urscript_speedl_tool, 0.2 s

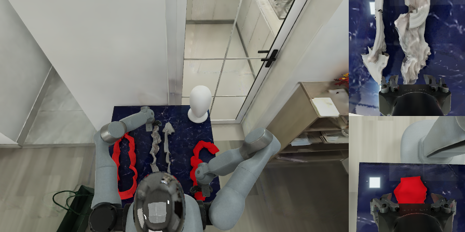R 168 1323 260, 1 99 -15, -100 0 -4, 94. L -138 1311 753, 15 95 26, -98 17 -6, 65. Camera 1344, 0 84 55, 100 0 0

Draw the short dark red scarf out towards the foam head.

speedl(in_tool([0.002, 0.000, -0.003, -0.01, 0.01, 0.00]), a=5) # right
rq_move(19) # right
speedl(in_tool([-0.001, 0.002, 0.001, 0.00, -0.01, -0.01]), a=5) # left
rq_move(92) # left
